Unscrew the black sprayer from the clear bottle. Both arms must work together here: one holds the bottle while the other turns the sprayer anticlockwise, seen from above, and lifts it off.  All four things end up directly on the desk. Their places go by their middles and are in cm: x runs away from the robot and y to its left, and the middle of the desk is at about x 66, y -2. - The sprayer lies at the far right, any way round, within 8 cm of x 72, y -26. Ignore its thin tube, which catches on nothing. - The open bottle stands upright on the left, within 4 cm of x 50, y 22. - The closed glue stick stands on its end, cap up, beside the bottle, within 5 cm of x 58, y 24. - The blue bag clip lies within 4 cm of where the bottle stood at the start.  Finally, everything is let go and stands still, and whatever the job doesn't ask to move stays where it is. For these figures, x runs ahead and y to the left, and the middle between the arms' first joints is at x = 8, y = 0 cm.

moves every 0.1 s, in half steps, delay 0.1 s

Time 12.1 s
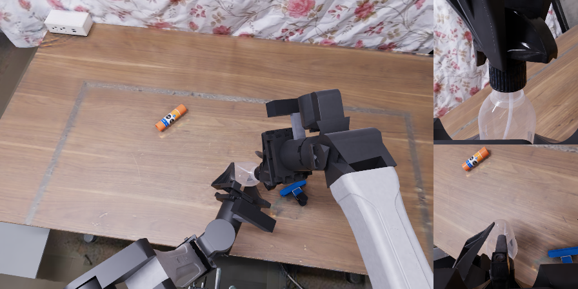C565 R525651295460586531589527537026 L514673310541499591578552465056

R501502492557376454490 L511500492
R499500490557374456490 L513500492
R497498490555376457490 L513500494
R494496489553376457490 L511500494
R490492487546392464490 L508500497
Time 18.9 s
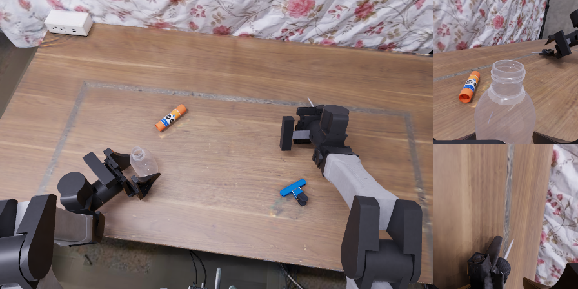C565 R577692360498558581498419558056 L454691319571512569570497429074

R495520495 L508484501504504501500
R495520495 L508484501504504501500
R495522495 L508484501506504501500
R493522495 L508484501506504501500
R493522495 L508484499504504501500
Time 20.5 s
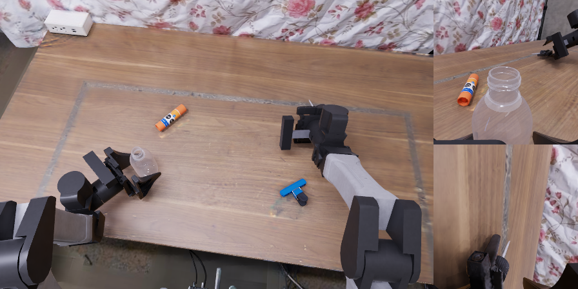C565 R577691360499557582498418557056 L454689319572512569569497428074

R495524493 L502494502
R495524493 L502494502
R496518482494500503500 L487488496502498500500
R496512470492500501500 L474482489500494500500
R502492453492500501500 L471462480
R508476434490500503500 L468446472
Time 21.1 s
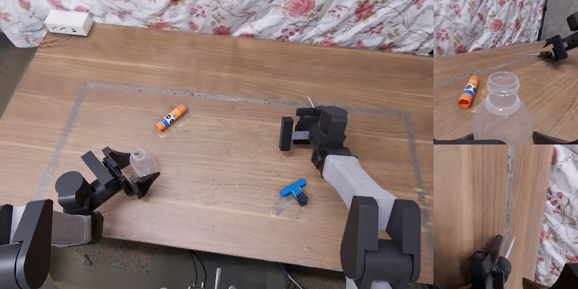C565 R577692358499558581498419558054 L453687318571512569570496429074

R507456416488508514500 L476404485506498499500
R504434411487514526500 L483372496510500501500
R501418401488526544500 L500350500510502501500
R495404398490534560500 L513332506512502502500
R488408391489542570500 L517336520511502507500
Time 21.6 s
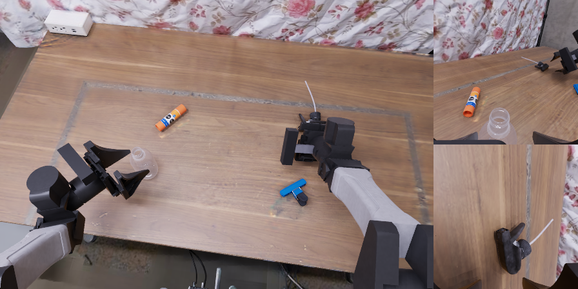C565 R575688337496571570517432571054 L451664314571514569570494429074

R481422385488546576500 L518352528508500511500
R472446379484548581500 L515420571491496525482
R465464371483548583500 L514476605477494539482
R462466376483548583500 L514520641469494555494
R458464380483546583500 L509548660466492567505
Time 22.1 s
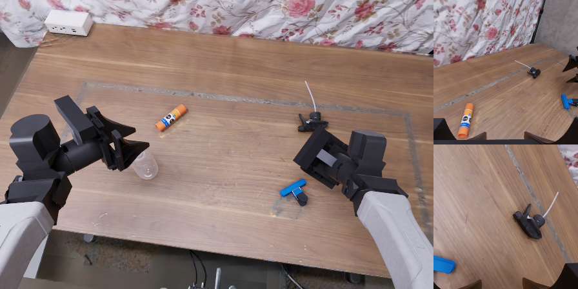C565 R570680312482577562564461566054 L459650323572537559567486427057

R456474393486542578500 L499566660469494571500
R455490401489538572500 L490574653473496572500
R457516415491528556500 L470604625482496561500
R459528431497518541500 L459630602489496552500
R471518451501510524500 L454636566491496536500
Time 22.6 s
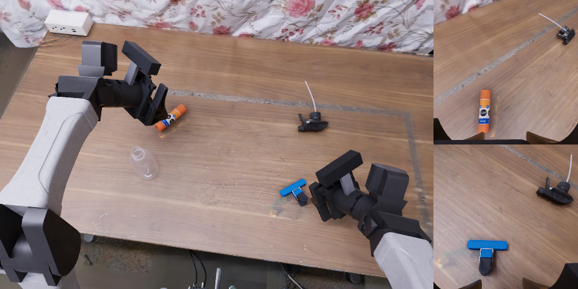C565 R563683294469573560585494552054 L462664345554572544569492428057

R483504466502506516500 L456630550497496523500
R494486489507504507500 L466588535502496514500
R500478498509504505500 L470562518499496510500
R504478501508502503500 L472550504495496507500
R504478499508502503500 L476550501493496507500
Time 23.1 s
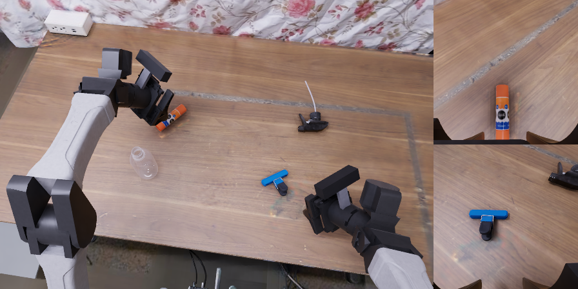C565 R560687288465572560587502549054 L459678353547577544569499428057

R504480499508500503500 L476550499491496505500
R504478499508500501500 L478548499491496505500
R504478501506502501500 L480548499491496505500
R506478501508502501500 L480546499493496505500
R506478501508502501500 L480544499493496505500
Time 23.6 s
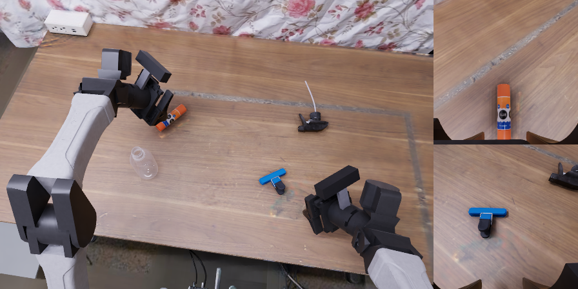C565 R560687288465572560587502549054 L458679353546577544569500428057

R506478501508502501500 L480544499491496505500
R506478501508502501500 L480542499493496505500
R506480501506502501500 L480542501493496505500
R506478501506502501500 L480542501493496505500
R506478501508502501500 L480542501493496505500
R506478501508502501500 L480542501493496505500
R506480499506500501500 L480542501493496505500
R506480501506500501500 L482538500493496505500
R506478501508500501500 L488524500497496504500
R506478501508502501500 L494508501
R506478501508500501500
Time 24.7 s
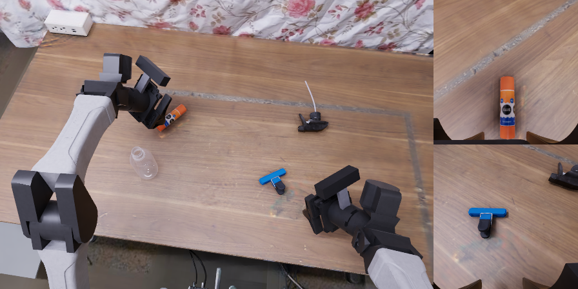C565 R560687288465572560587502549054 L456684353544579542570499429057

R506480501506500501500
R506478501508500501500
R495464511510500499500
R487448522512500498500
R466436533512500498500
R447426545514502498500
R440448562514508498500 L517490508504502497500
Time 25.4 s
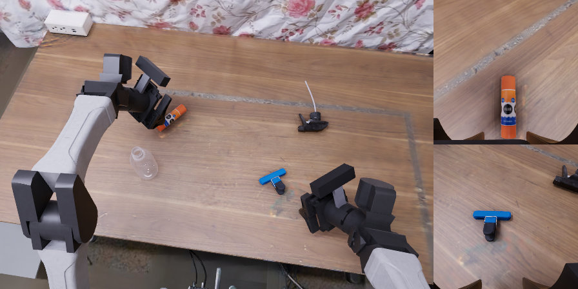C565 R556686289464572559587502550054 L456685353543580542571499429057

R441476570512516500500 L533482520508502497500
R454506577508520501500 L544500529506502499500
R463528573502520502500 L553516537
R477532568502518502500 L556534539
R484524565506512501500 L549542536
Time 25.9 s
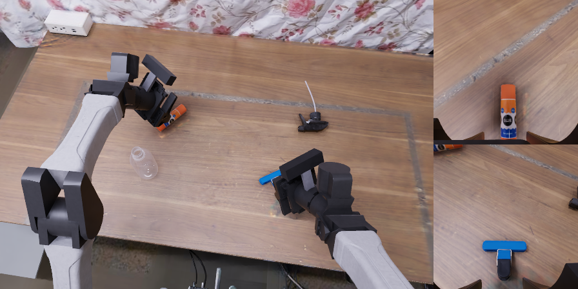C565 R543689301466570563588500547054 L460687356543579543570501428057

R491516556508510501500 L536540530
R494514549508506501500 L526536527
R495506539508504501500 L521520521
R496498535508502499500 L518514518
R498492529 L518508512
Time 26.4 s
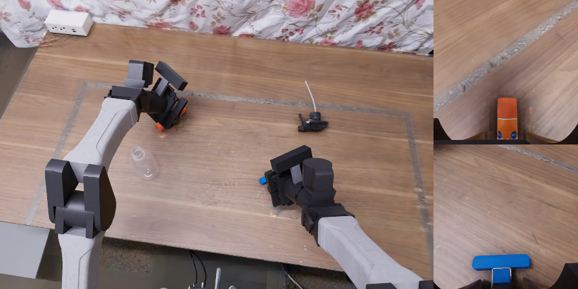C565 R541698307469569565590500543054 L464697360543579544570501429057

R497490523 L517502510
R499498508500502500500 L507500505500500498500
R501504496496502501500 L496506499496500499500
R501504496496502501495 L498506500496500499495
R502504498496502501495 L504506499498500498495
R502504498496502501490 L502504502498500498490
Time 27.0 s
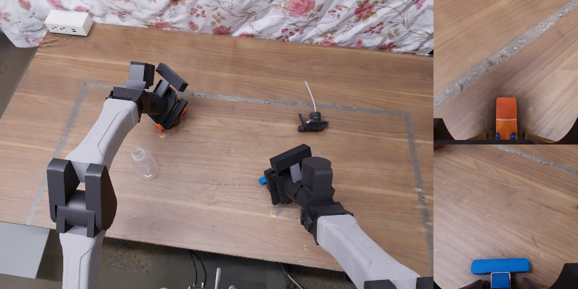C565 R541698308469569566591500542047 L464698360543579542570500429050

R502504498496500501490 L502504502498500498490
R502504498496500501495 L503504504498500498490
R502504498498500498490 L501504504500500500490
R502504498498500498490 L501504504500500500495
R502504498496500499490 L501506504498500500490
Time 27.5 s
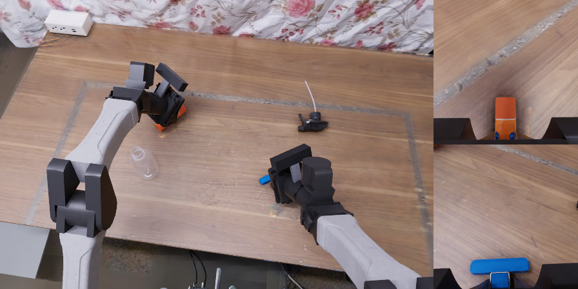C565 R541698308470569566591500542023 L464698360544579542570500429030

R501504496496500501490 L500504502498500500490
R502504498498500500490 L501504504500500500490
R502504498498500500490 L503504504500500498495
R501504496496500499495 L502504502500500498495
R501504496498500498495 L502504502498500498495
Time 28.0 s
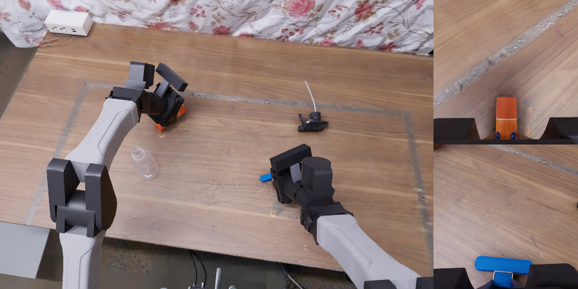C565 R541698308470569566591500542019 L464698360543579542570500429024

R501476508502500500495 L500476498500500498505
R500448518508500501505 L499444494504500497500
R494424519508500501500 L484420484
R489402522510500501500 L471396476
R463402541510500501500 L435384480506500501500
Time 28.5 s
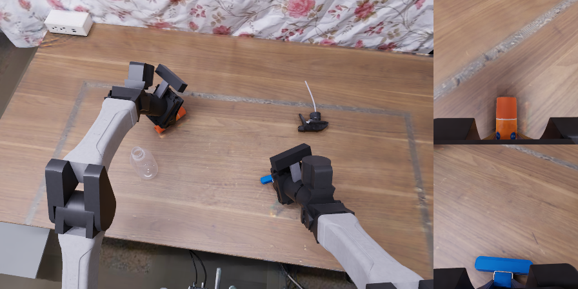C565 R540696306470573561591502542019 L462696356542582539571497429024

R440408564512500500500 L405382484508500503500
R412422580512502502500 L384410473500498514500
R396446584510506501500 L376432464491496523500
R392474581504508501500 L382442447484496534500
R393482578502510502500 L387442440483496541500
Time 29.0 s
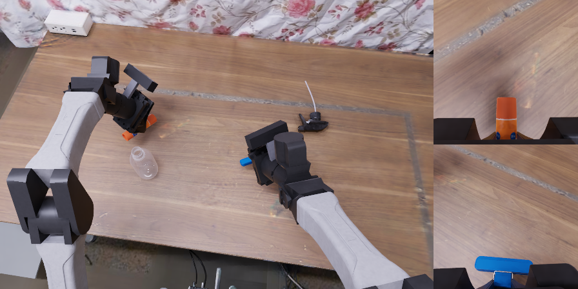C565 R520686318467570563589501545019 L439689343532591525575493434024

R396486582504512501500 L387460422475496544500
R396488586506512501500 L381468411470494546500
R400494584506510501500 L377470407470494546500
R405502577506510503500 L376476401468494547500
R432508563506510503500 L395496423475496542500
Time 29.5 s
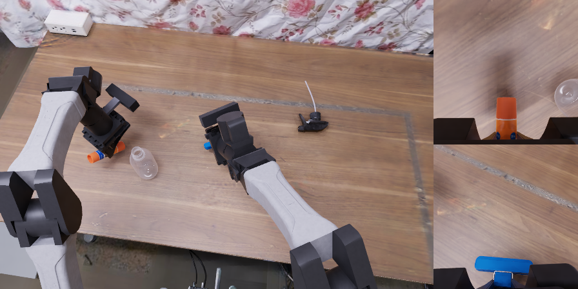C565 R499690331469571563590500544019 L420690323509600500578493438024

R452510553508508503500 L414510445480496535500
R481526527504508501500 L460530475489500524500
R501542510500506500500 L492554499492502517500
R505530505 L505558522497502510500
R506522499 L515562536501500506500
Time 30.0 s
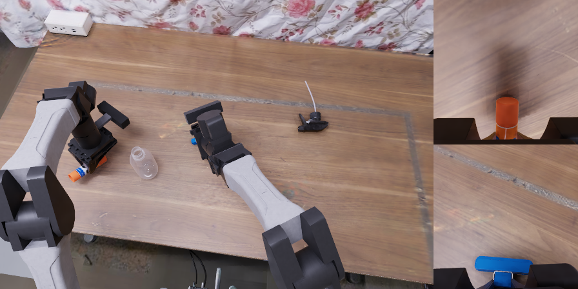C565 R491697337471570565591500541019 L409694315492599489580500440024

R508512499498502498529 L521558536
R510506499498502498529 L524540531
R510506499498502498519 L525508523505500495500
R510506499 L525480519507500493500
R510506501 L529450522512502486500
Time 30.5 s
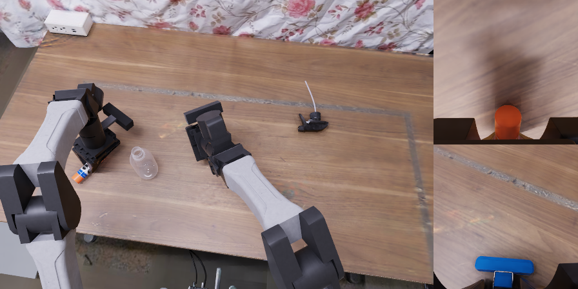C565 R491698337470569566591500541048 L408698318487598488579504439024

R510506499 L534420528517504480500
R509482495 L545416538532508464500
R511458489500502500500 L553420552548512447500
R515432478 L573424563564520431500
R520408469 L582432560566524421500
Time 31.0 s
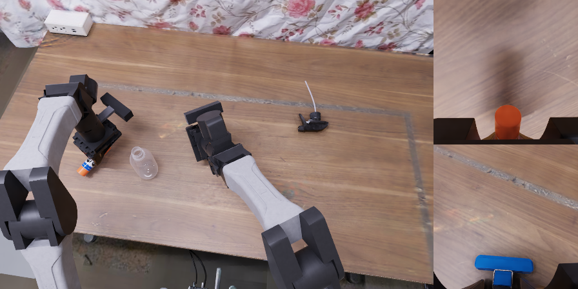C565 R492698336471571565591500540048 L414692323503600502578500437024

R534386465506502501500 L594442558567530413500
R546368466511502505500 L606446555567534409500
R553370457511502505500 L613446548566536407500
R558382450508500503500 L619442543564536407500
R551410457506500503500 L621442533562538405500
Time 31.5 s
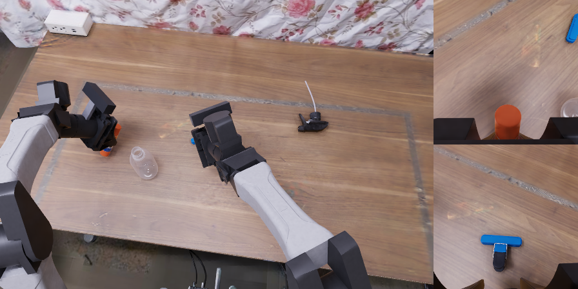C565 R499682325473572564592500539048 L428689339555571545565498424024

R540434467 L622446522558538406500
R524456481 L611450500543536416500
R517468488 L596458481524534424500
R513468494 L570482467499528444500
R512466496 L551508455474522459500
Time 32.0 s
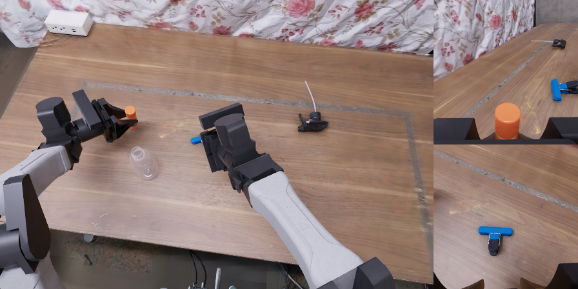C565 R502678321473572564592500538048 L444679350583516554552515416024

R512464498 L536512463473516475500
R512464498 L523502477484512484500
R512464498 L518496486491510491500
R512464498 L515500488493508493500
R512464498 L515500490493508495500
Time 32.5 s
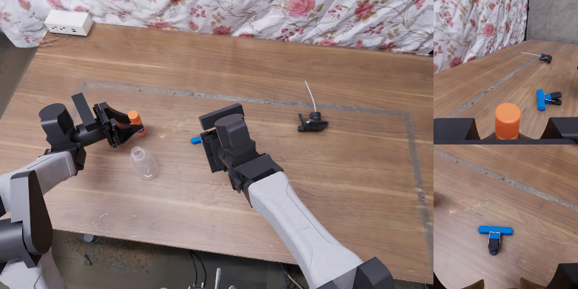C565 R502678321473572564592500539048 L446680346585513550550502414024

R510466499 L513500490495508495500
R506476499 L513500490496508497500
R502492498 L513500490497508496500
R500504498 L513498492497508496500
R502506498 L513498492499508496500
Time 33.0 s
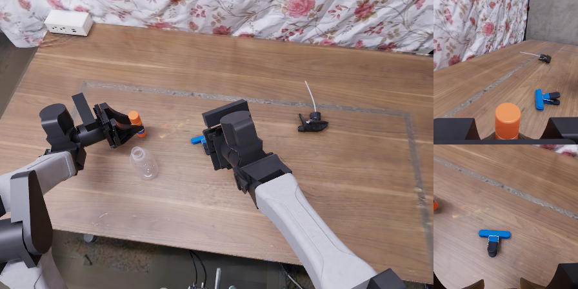C565 R504672322472569566592500539048 L446681346586513550550500414024

R502506498 L513498492499508496500
R502504498 L513498492497508496500
R502504498 L513502490496508497500
L513500492497508496500
L513498492497508496500
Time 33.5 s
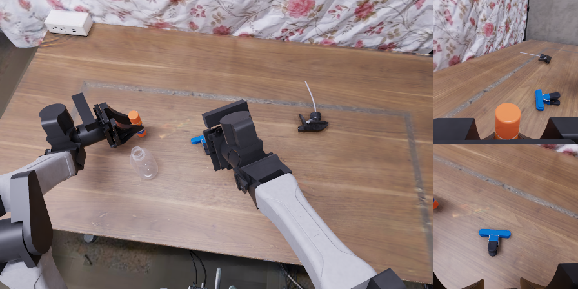C565 R504673321472570566592500540048 L446681346586513550550500414024

L513498492497508496500
L511498492497508496500
L511498492499508496500
L512500500498504500500
L511502507498502502500
L513514504497502504500
L517522506499502504500
L521532503
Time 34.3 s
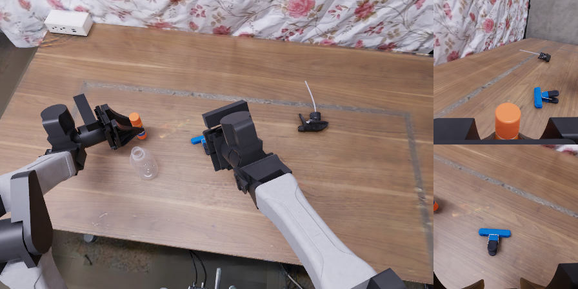C565 R504673321472570566592500540048 L447683345585516550551497414024

L518542500
L516538496
L515536494
L513530494494502499500
L513530492492502499500
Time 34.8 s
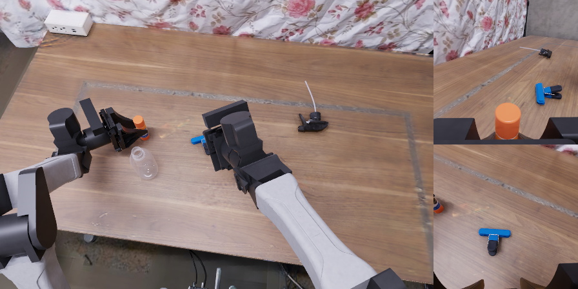C565 R504673321472570566592500540048 L448686346586515550550501413024

L505520493492500499500
L497510494492498501500
L499510494492498501532
L501510494494500501532
L504504497498500500521
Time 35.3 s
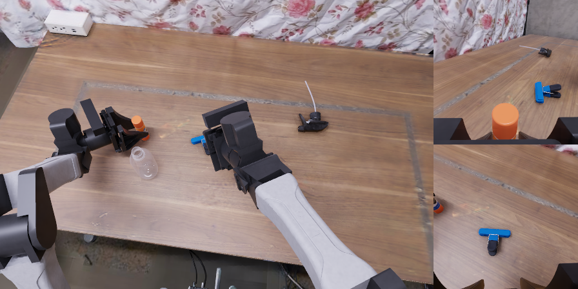C565 R504673321472570566592500540048 L448687345585516550550499414045

hold
hold
hold
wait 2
L496482497
L487466496502502500500
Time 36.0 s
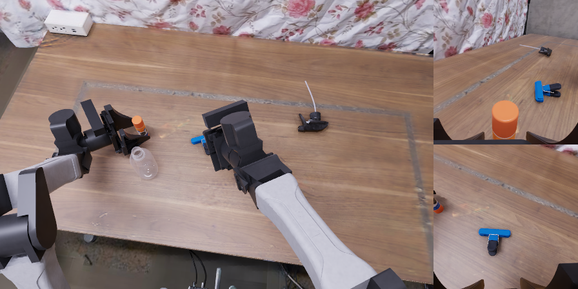C565 R504673321472570566592500540048 L448688344585517550551498414056

L474452487
L457434483510502501500
L442400487520502501500
L438380488525504503500
L445374483523506503500
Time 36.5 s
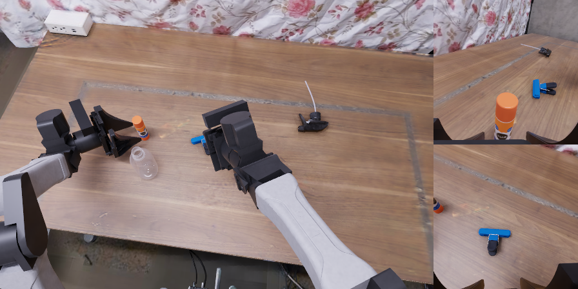C565 R504673321472570566592500540048 L441684341584519551553493415056

L450370484525508505500
L461376495529508506500
L468388502531508508500
L483412508527506507500
L489432511525506505500
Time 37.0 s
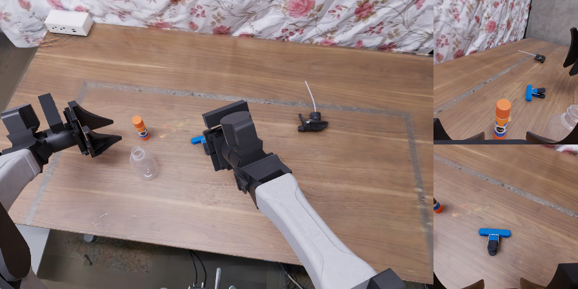C565 R504673321472570566592500540048 L433671336585518550552495415056

L497466504514504502500
L500492500508504499500
L500490500506504499500
L502492498
L501492496
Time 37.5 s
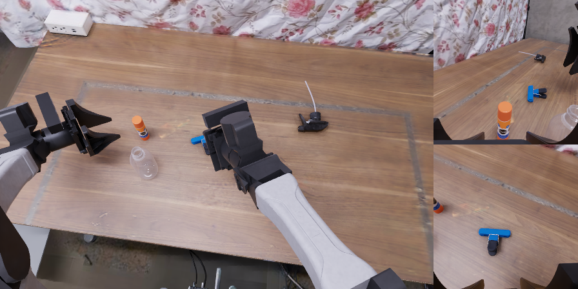C565 R504673321472570566592500540048 L433670336585518550551498414056

L502490498
L502490498
L502490498
L502490498
L502490498
L502490498
L500492498
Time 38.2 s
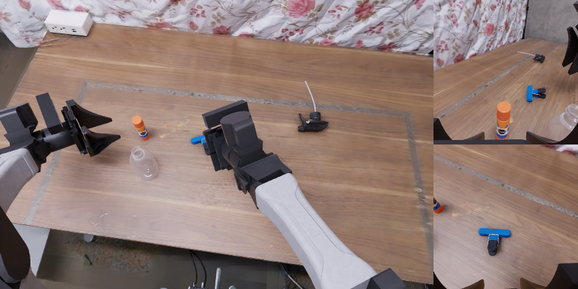C565 R504673321472570566592500540048 L433670336585518549551498414056

L498492500
L498494500
L496494503
L496494503
L496494503
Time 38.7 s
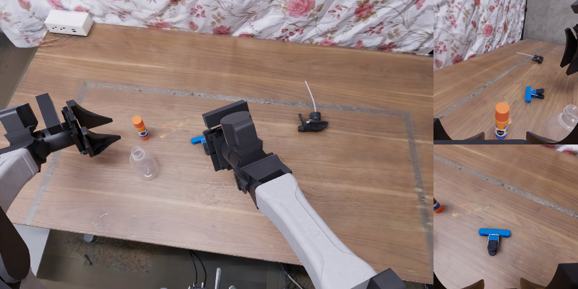C565 R504673321472570566592500540048 L434670336586517549550497413056

L496494503
L496494503
L496494503
L496494503
L496494503
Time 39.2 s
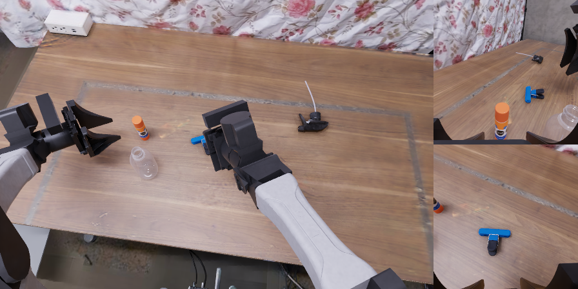C565 R504673321472570566592500540048 L434670336586517549550497413056

L496494503
L496494503
L496494503
L496494503
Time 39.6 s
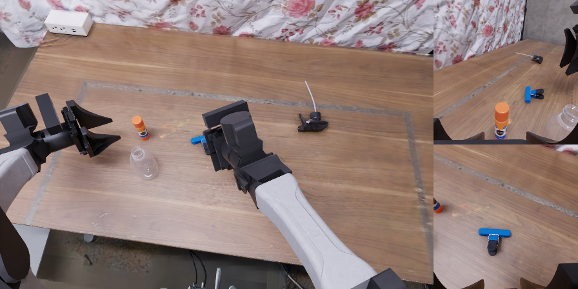C565 R504673321472570566592500540048 L434670336586517549550497413056

done
